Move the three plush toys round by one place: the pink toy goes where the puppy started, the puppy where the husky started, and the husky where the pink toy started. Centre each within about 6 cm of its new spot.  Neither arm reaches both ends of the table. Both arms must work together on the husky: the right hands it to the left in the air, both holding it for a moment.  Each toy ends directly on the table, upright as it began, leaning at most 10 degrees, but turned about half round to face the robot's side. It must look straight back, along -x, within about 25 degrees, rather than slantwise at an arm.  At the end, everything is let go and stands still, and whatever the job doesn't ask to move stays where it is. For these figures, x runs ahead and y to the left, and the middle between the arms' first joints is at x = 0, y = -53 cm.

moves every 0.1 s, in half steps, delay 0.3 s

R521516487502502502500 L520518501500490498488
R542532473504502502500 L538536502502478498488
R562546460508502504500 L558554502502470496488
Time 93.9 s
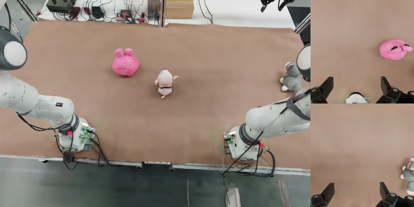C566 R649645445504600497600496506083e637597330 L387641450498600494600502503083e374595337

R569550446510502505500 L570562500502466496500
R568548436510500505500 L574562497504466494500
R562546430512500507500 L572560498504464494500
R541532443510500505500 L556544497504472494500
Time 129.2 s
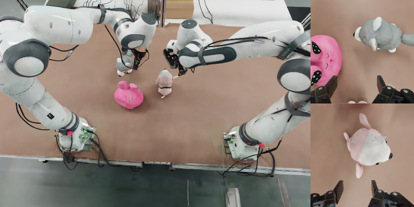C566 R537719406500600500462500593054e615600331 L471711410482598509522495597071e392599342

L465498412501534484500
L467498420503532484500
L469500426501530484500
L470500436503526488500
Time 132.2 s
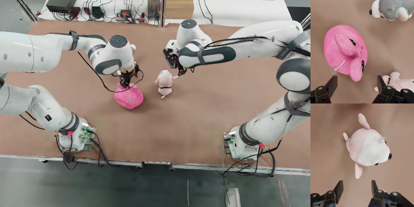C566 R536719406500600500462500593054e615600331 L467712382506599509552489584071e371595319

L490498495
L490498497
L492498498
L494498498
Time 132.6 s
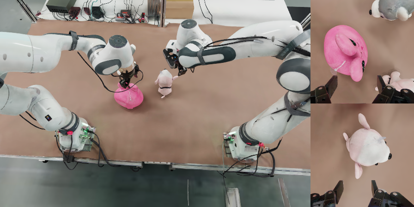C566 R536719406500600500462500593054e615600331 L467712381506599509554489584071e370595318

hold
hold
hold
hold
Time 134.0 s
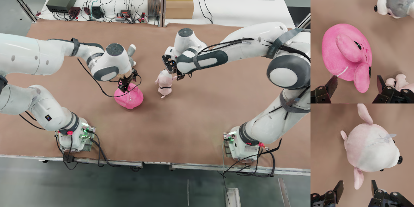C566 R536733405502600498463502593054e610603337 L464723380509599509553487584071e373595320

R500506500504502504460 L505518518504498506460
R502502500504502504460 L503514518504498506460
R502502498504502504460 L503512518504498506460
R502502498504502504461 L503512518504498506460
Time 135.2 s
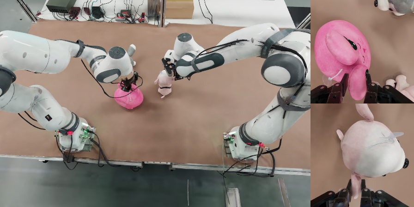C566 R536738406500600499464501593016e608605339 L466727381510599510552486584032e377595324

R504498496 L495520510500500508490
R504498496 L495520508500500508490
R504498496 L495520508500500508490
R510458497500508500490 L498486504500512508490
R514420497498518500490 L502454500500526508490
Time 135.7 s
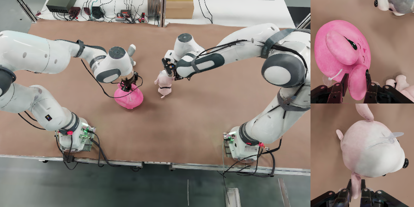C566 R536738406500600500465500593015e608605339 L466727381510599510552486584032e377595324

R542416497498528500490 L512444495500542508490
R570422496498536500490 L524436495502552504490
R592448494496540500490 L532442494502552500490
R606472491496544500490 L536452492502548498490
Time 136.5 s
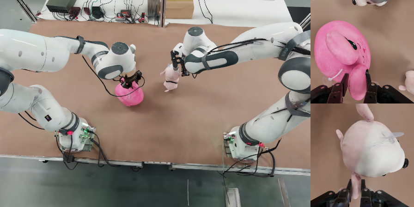C566 R551728406502600502491498600015e618599330 L470721381509599508577488562032e376595324

R570486496498538508490 L538482494498534500490
R574486497498540508490 L542486495498536500490
R564484496498534508490 L540490496496532500490
R570484496498536508490 L542492497496532500490
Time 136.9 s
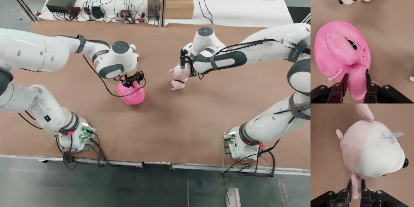C566 R562728406503600501507499600015e622597326 L472719380510599508585487551032e376595324

R574484497498538508490 L544494497496536500490
R564484498498534508490 L542492495496532498490
R568484498498536508490 L544492495496532498490
R572484498498540508490 L546492495496534498490
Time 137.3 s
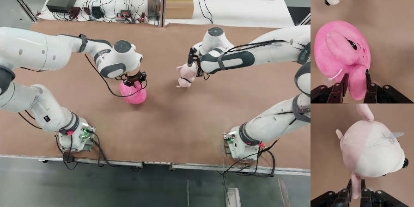C566 R574728406503600501525498597015e626596322 L475719380511599506593488536032e377595325

R562484498500536508490 L544490495496530498490
R566484500500536508490 L544492495496532498490
R564482500500536508490 L544492495494532498490
R562482502500534506490 L542492495494530498490
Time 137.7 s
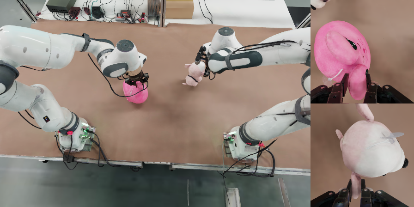C566 R586728406503600500543499590015e630595319 L478719380511599505597489520032e379595327

R540482504500524506490 L538490496494522498490
R534484504500520506490 L534490494494518498490
R528484504500518506490 L532490494494518498490
R528484504502516506490 L530490492494516498490
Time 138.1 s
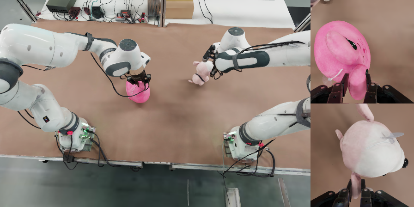C566 R597728405503600499558499582015e633594315 L481719380511599503599489505032e381595329

R526484504502514506490 L530490492494514498490
R522484505502512506490 L528490492494512498490
R518482505502512504490 L528490492494512498490
R516482507502512504490 L526490492494510498490
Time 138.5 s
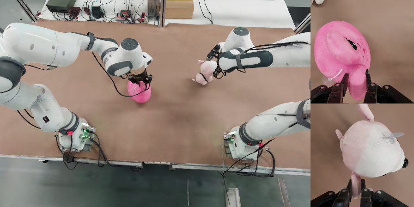C566 R602728405502600499565499576015e635594314 L482719380511599502599489497032e383595330

R517482509502510504490 L526490492494510498490
R519484509502510504490 L526488492494510498490
R515484509502506504490 L524488493494508498490
R508484507 L524488493494504498490
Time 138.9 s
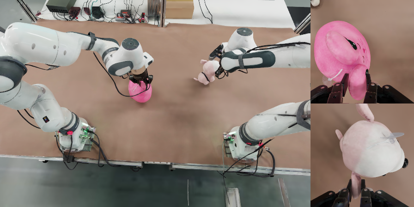C566 R605728405502600499570499572015e635594312 L483719380511599502599489492032e383595331

R504484508 L522490493494504498490
R500484508 L522490493494502498490
R500482508 L522490493494502498490
R500482508 L522490493494502498490
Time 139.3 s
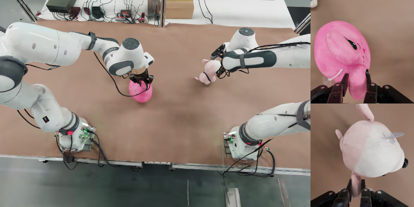C566 R607728405502600499571499570015e636594312 L484719380511599502599489490032e384595331

R500482508 L522490493494502498490
R500484508 L522490493494502498490
R500484508 L518490495
R500486508 L512494497
R500488506 L506498498
R500488506
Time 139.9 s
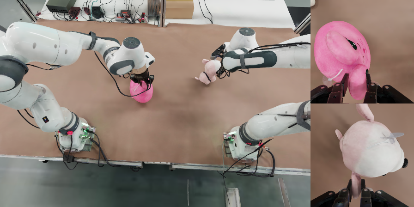C566 R607728405502600500571499570015e636594311 L485718380511599500599489490032e384596331

R500490506
R500490506
R500490506
R500490506
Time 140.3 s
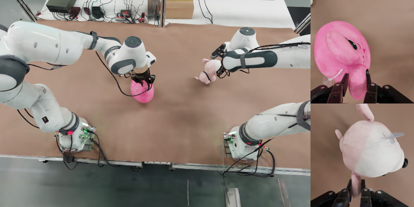C566 R607728405501600500571499570015e636594311 L487718379511599499599488489032e385596332

R500490506
R500490504
R498492504
R498494502
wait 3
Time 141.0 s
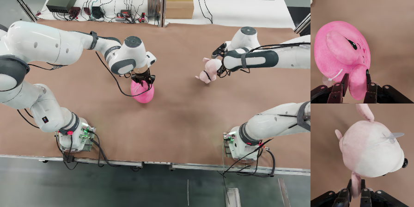C566 R607727406501600501572499570015e636594310 L487718379511599499599488489032e385596332

R528498500498506502490 L512498505500504498490
R558498498498514502490 L527496508500508498490
R584498499498520502490 L539496512500510500490
R570498494498516500490 L535500510500508500490
R572498492498522500490 L531504508500516502490
R573498489498528498490 L526508504500528502490
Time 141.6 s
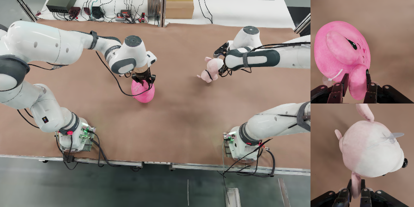C566 R612726407500600501575499566015e637594310 L488717380512599499598488487032e385596332

R568498490498528498490 L520506505500528502490
R578498491498534496490 L518504505498532500490
R586498491500538496490 L518504503498534500490
R576498491500534496490 L516504503500530500490
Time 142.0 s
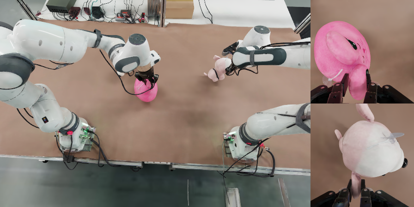C566 R623726407499600501583500556015e638594308 L492717380512599497597488477032e388596334

R582498491498536496490 L516504505500532500490
R586498491498538496490 L518504505500534500490
R576498493498534494490 L516504505500530500490
R582498493498536494490 L518504507500532500490
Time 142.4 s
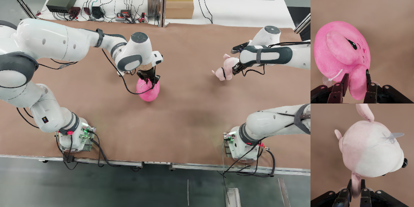C566 R635726407499600501592501540015e639594307 L494716381511599495591488461032e390597335

R584498495498538494490 L519504509500534500490
R576498495498534494490 L517504509498530500490
R582498499498536496490 L517504511498532502490
R588498503498540496490 L517504513500534502490
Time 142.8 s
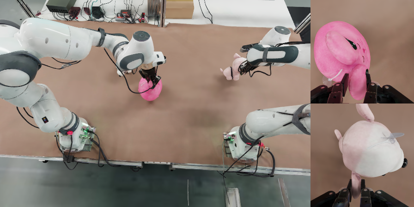C566 R648726406499600501598500520015e640594306 L496716381510599493582487444031e392598337

R578498505498534494490 L515504513500530500490
R587500507498536494490 L517504515500532500490
R591504508496538494490 L515506515498534500490
R583506509494534494490 L513504515498530500490
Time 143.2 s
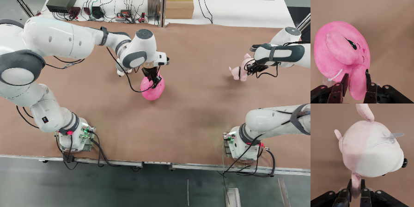C566 R658726405499600502600501503015e640594306 L498716381509599491572488432031e394598338

R591510510494536494490 L515504519498530500490
R597512510492540495490 L515506521500534500490
R587514511492534495490 L513506519500530500490
R593514510492536495490 L515506521500532500490
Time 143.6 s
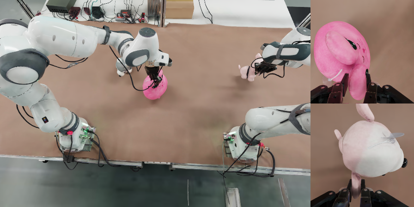C566 R669724404499600503599501485015e641594306 L499716382507599489559487420031e396599340

R597514512490538495490 L517506521500534500490
R587514511490534495490 L515504519498530502490
R593514510490538495490 L517504521498530502490
R597516510490540497490 L519504523500534500490
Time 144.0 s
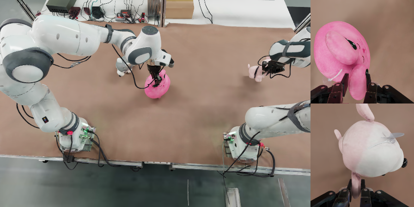C566 R681724404500600503594501467014e642594309 L501716384505599488544487411031e399600341

R585516509492536496490 L517506521500530500490
R589516511492538498490 L517506523500532500490
R593516510492540498490 L518508525500534502490
R581514513492536500490 L516506525500530502490
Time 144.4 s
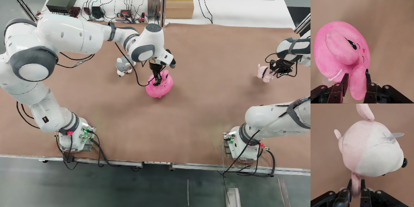C566 R695724404502600502585499447014e644595315 L503715386503599487525487404031e402602344

R585516513492538500490 L518508527502532502490
R589516515492542500490 L520510531502536502490
R579518515492536500490 L516510529502532502490
R585518515492538500490 L514516533504532502490
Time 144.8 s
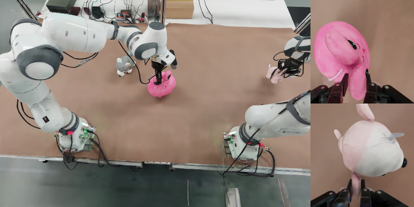C566 R707724404503600501574499433014e646595320 L505715387501599485509485402031e404604346

R591520514492542502490 L512520535504536502490
R581520515492536502490 L510520533506532504490
R583532515492538502490 L506526536506536504490
R581546515492540500490 L504532536506540504490
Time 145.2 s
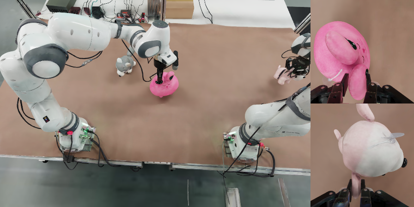C566 R718723404503600501562498421014e648597325 L507716389499599484494484401031e407605348

R561566514492538500490 L500540536506544504490
R543580513492534500490 L496546538506544504490
R527578516494524500490 L496546532506532502490
R519570519496514498490 L500544526504518502490
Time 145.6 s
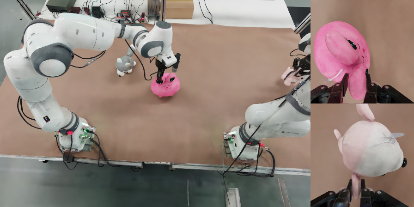C566 R729725404503600500546499411014e652599332 L508719391496599485475484405031e409608351

R515550517496508498490 L501532522506508502490
R513536517 L505522522508504500490
R509524519498504500540 L505512522508502500540
R509518519500504500540 L505508522508502500540
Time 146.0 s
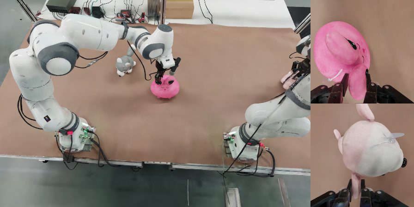C566 R732733403502600497536497407014e654602340 L507725393493599485461483410031e412610354

R509518517498502500540 L503506522508502500540
R507520516498502500530 L503506520508502500532
R507522514498502500518 L501508520508502500520
R505522514498502500507 L499510518506502500508
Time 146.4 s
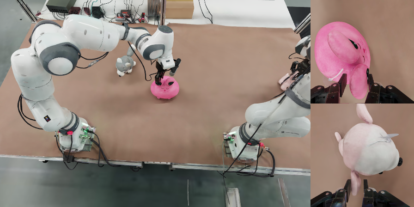C566 R732734404502600497535497406035e655603341 L508726393493599485460483410051e413611354

R505522514 L499510520506502500500
R505522514 L499510520506502500500
R505522514 L499510518506502500500
R505522514 L501510518506502500500
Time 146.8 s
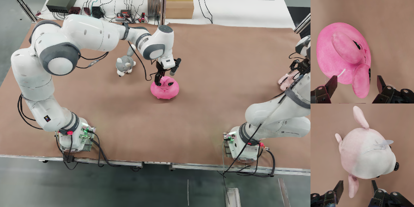C566 R732734404502600497535497406054e655603341 L508726393493599485460483410072e413611354

R507522512 L501510516506502500500
R507518510 L501510516506500500500
R506512506 L501510518508500500500
R506500504 L501506518508500500500
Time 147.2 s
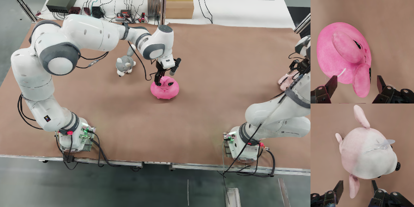C566 R732736405501600497535497406054e655603342 L508726393493599485460483410072e413611354

R504490504 L501500518508500500500
R502442504 L503454524506500500500
R500398504 L506410530506500502500
R494364500498500500529 L502376532506500502512
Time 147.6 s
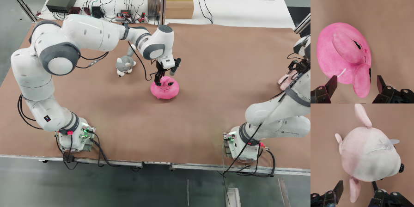C566 R733737405502600496535496406054e656604344 L508726393493599485460484410072e412611354

R492342493498500500529 L500360532506500502512
R489378485498500500528 L494398526508500502512
R487424479496500498517 L489446519506500502500
R488468475494498498505 L487488515506500504500
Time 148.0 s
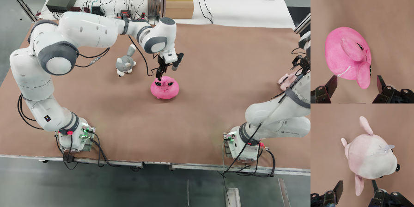C566 R734726409502600497534497406061e655603341 L511714395494599485459484410077e411610354

R490494475492498498500 L487510513504500504500
R491502477492498498500 L489514515504498504500
R493502476492498498500 L489512515506498504500
R493500478492498498500 L489512515506498504500
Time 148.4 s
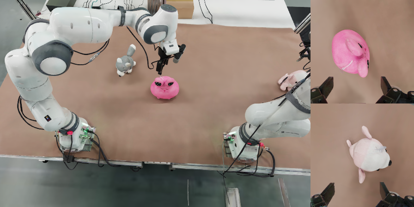C566 R734714409501600499533499406083e653600334 L511703396495599486459485410083e409608352

R493500478494498498500 L489512515506498504500
R495500478494498498500 L489512515506498504500
R495500478494498498500 L489512515506498504500
R495498478494498496500 L491512513
R495498478494498496500 L495512508
R495498478494498496500 L498508504
R495498480494498498500 L500506502
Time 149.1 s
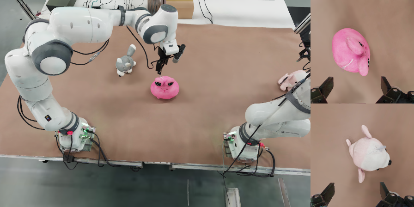C566 R733714409501600499533499406083e653600334 L510703397494599487458485410083e409608353

R493498480494498498500 L500504502
R493498482 L500504502
R493498482 L500504502
R493496484 L500504502
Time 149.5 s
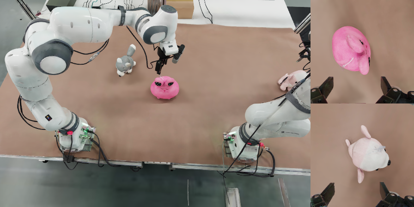C566 R733714409501600498534498406083e653600334 L509704398493599487459485410083e409608353

R493496484 L502504502
R493496484 L502502502
R493496484
R493496484
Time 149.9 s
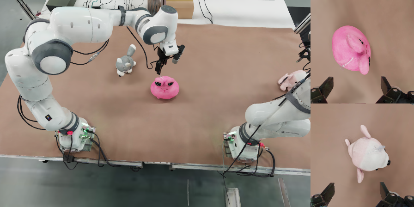C566 R733715408501600498534498406083e652600334 L509704398492599488459486410083e409608353

R493496486
R493494490
R494494494
R494492496
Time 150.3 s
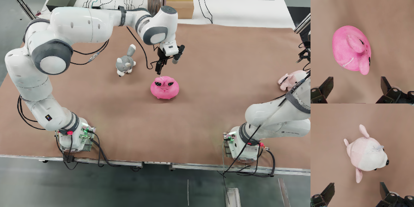C566 R733715407502600497534496406083e652600334 L509704398493599488460486410083e409608353

R494492496
R496494496
R496494496
R498496496
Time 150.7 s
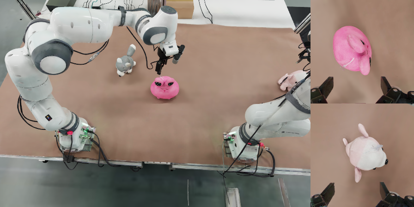C566 R733715407502600496534496406083e652599334 L510705398493599488460486409083e409608353

R498496498
R498496498
R496496498
R496496498
R498496498
R498496498
R498496498
R498496498
R498496498
R498496498
R498498498
hold
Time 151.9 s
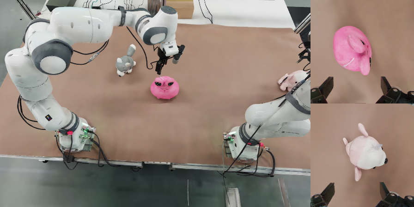C566 R733714407502600496534496406083e652599333 L510705398493599488460486409083e409608353

done
